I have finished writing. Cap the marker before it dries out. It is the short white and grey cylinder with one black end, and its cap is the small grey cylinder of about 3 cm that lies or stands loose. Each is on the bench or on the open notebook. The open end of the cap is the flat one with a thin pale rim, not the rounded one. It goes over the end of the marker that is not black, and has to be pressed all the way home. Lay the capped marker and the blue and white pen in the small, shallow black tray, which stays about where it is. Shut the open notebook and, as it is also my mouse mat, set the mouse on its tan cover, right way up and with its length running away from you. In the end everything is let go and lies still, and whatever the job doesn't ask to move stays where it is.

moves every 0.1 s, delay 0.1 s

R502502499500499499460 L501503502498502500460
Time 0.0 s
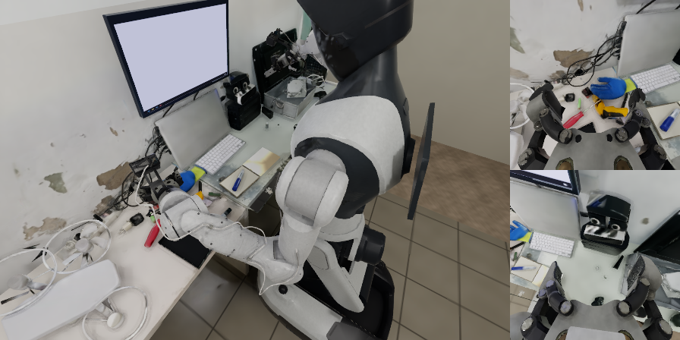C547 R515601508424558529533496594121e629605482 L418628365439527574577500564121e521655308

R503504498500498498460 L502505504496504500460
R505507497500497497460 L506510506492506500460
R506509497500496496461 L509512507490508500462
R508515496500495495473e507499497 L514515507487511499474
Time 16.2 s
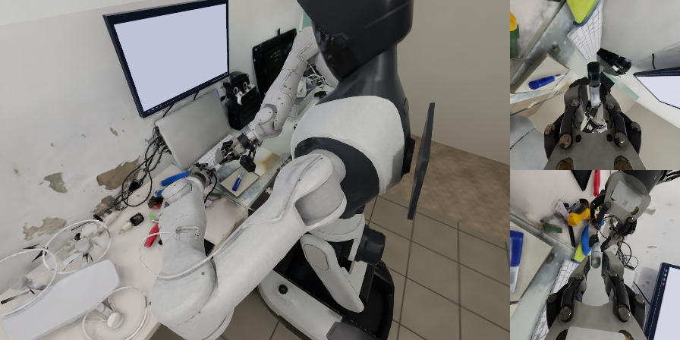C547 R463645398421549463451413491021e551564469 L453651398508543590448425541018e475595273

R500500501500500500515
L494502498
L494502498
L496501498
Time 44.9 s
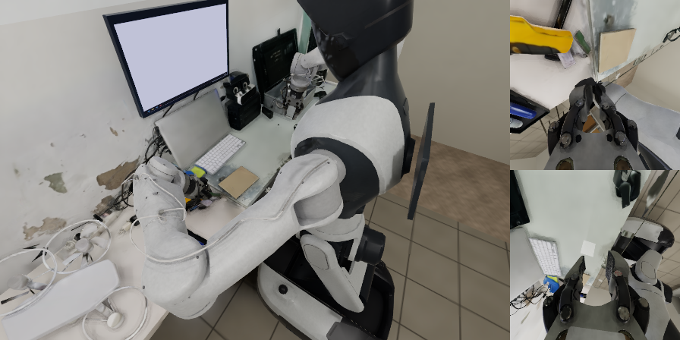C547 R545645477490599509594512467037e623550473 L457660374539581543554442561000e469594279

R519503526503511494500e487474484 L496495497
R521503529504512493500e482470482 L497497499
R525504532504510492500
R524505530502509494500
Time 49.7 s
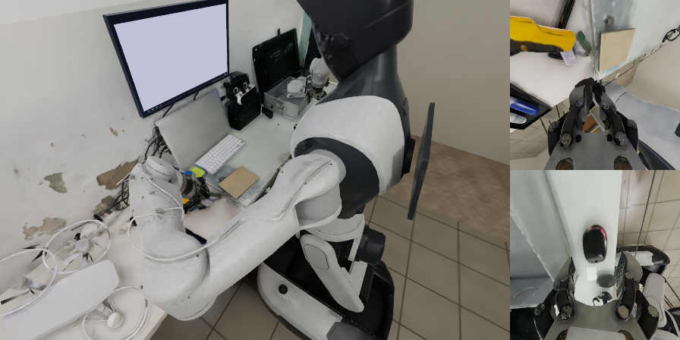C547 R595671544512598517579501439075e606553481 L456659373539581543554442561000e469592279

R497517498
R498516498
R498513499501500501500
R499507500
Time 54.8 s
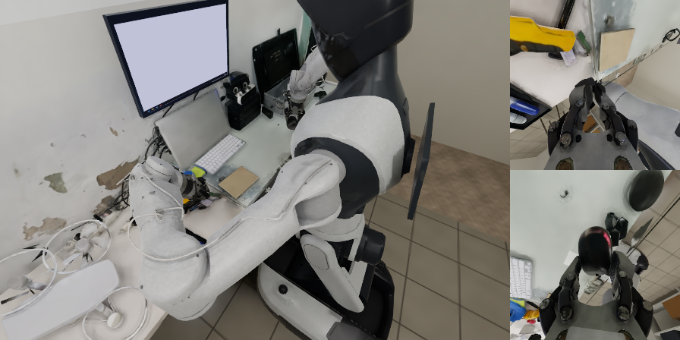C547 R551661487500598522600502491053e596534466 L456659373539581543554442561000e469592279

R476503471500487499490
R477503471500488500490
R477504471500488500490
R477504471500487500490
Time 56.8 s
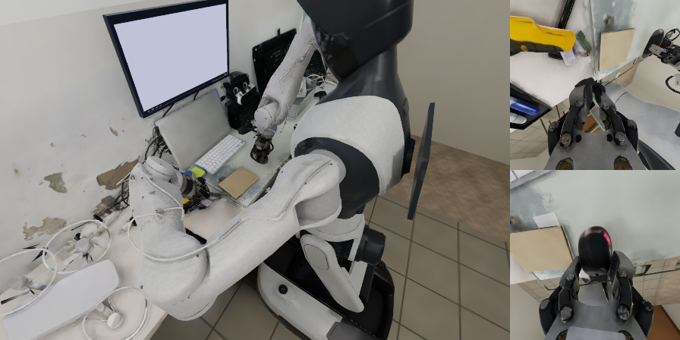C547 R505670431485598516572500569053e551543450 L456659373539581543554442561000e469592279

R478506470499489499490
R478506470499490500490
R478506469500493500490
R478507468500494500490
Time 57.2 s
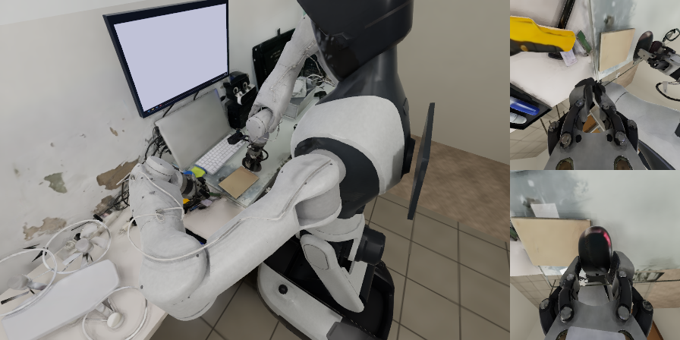C547 R496672420484598513561499579053e544548444 L456659373539581543554442561000e469592279

R485505478499496500490
R489504484e492511498
R488503485500498500490e491512497
R488504481
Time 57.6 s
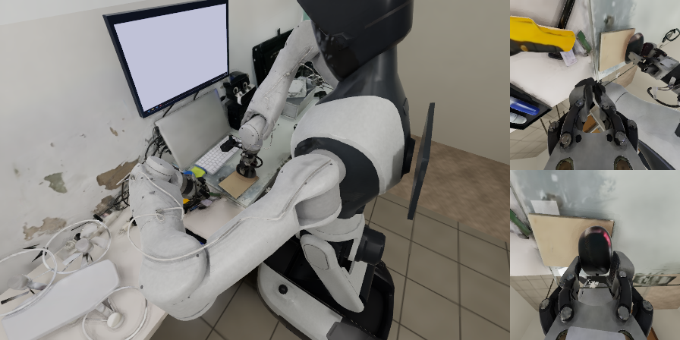C547 R490674413483598513558499581053e539552440 L456659373539581543554442561000e469592279

R490505483
R491506485
R492505487
R494504489
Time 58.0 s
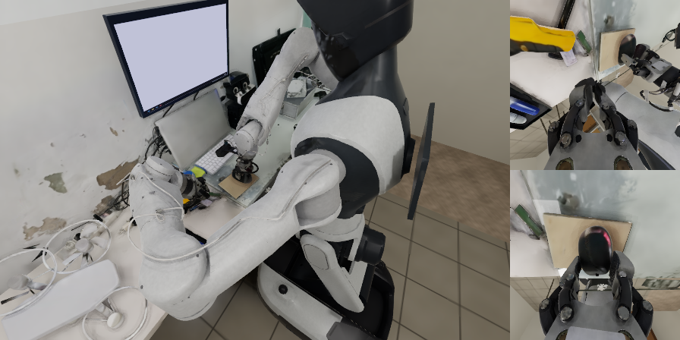C547 R486676408483598513557499582053e536556437 L456659373539581543554442561000e469592279

R496503492e496509502
R497503493e496509504
R496504493
R496504493
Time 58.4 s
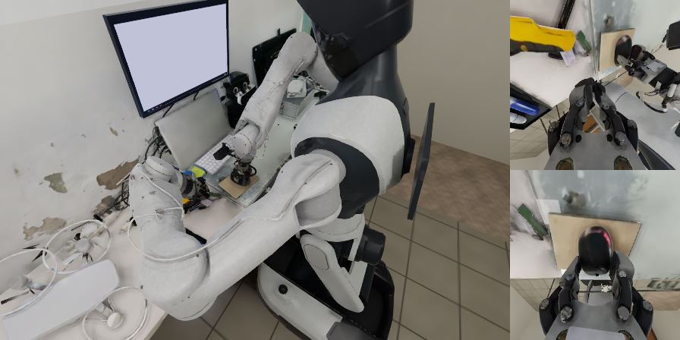C547 R484677405483598512557499582053e534559437 L456659373539581543554442561000e469592279

R498502495
R499503497
R498505497
R499504498
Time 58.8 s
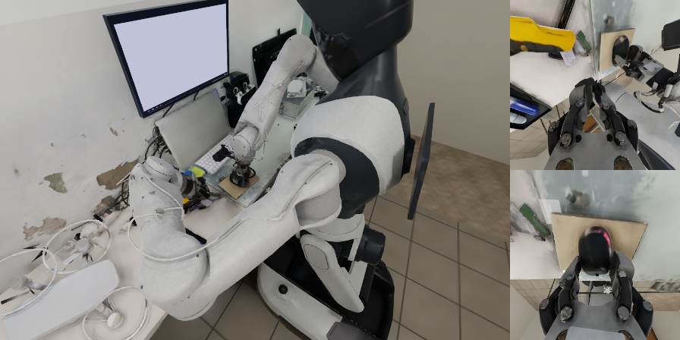C547 R483679404483598512557500582053e533560436 L456659373539581543554442561000e469592279

R499502499
hold
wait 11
R500501499500499500524
R500501499500499500524
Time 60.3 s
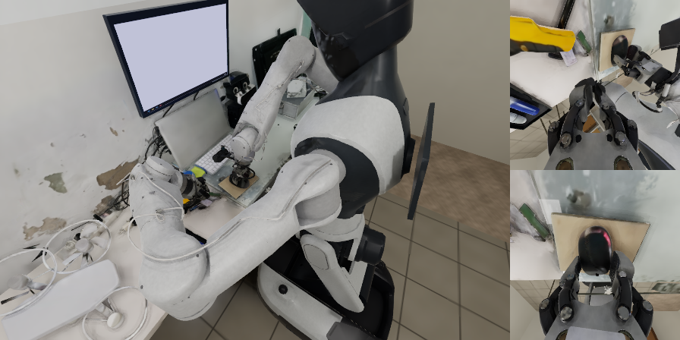C547 R483679404483598512557500582054e533561436 L456659373539581543554442561000e469592279

R501501499500500500520
R500500499500500500505
hold
hold
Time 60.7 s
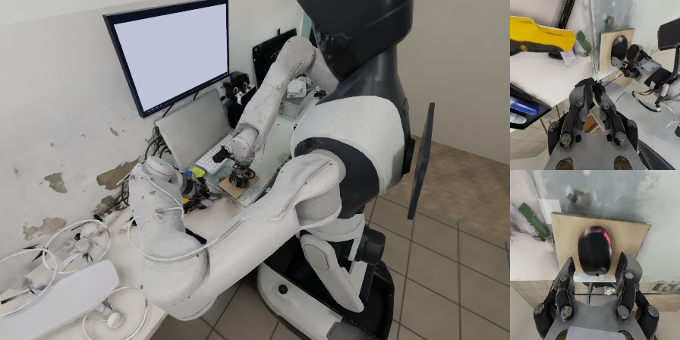C547 R483680404483598512556500583075e533561436 L456659373539581543554442561000e469592279

hold
R500497500
R500495500
R501486501
R501479502
R503465507
R507454513
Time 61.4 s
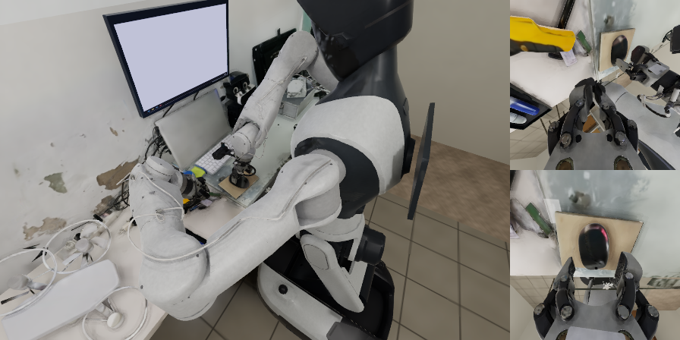C547 R484673404483598512556499583075e536556437 L456659373539581543554442561000e469592279

R507455516
R508461516
R508472512e523471494
R505478509e519473487
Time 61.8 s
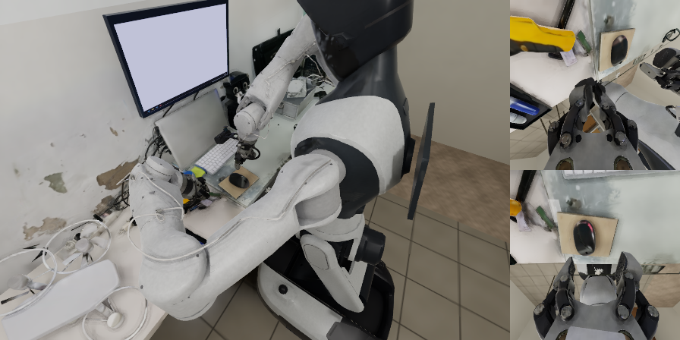C547 R488658410483598511556500583075e544545441 L456659373539581543554442561000e469592279

R502488508
R500495504
hold
hold
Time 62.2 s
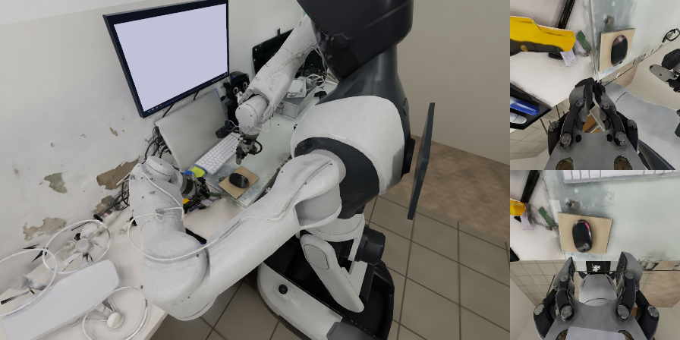C547 R489654411483598512556500583075e548540438 L456659373539581543554442561000e469592279

hold
L500500500500500501540
L500500500500500501540
L500500500500500500535
L499500500500500500515
hold
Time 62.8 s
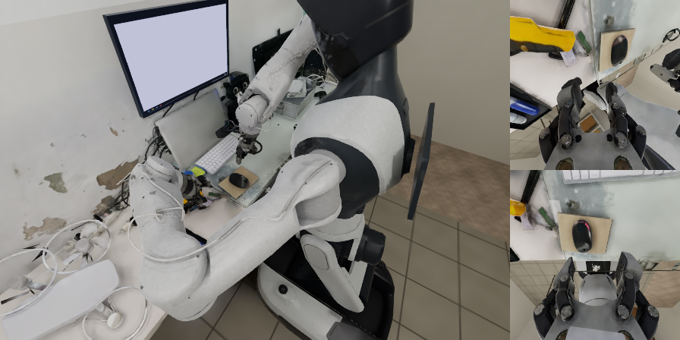C547 R489654412483598512556500583075e548540438 L455659373538582543554442561043e469592279

hold
hold
hold
hold
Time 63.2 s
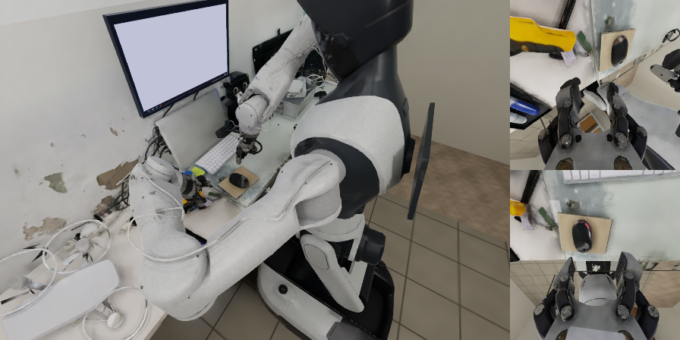C547 R489654412483598512556500583075e549540438 L455659373538582543554442561045e469592279

hold
hold
hold
hold
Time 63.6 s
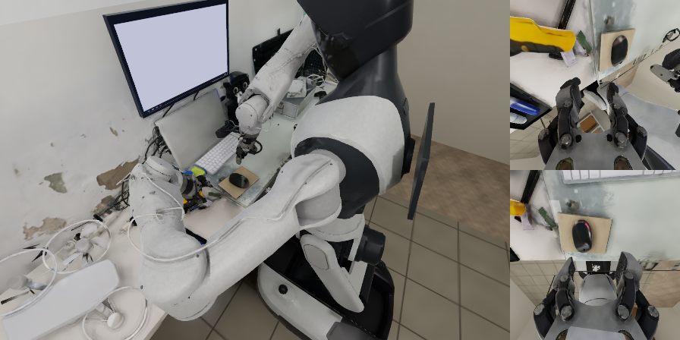C547 R489654412483598512556500583075e549540438 L455659373538582543554442561045e469592279

hold
hold
hold
hold
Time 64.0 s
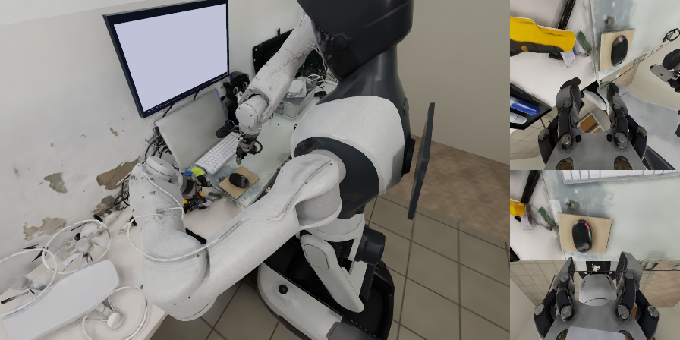C547 R489654412483598512556500583075e549540438 L455659373538582543554442561045e469592279

done
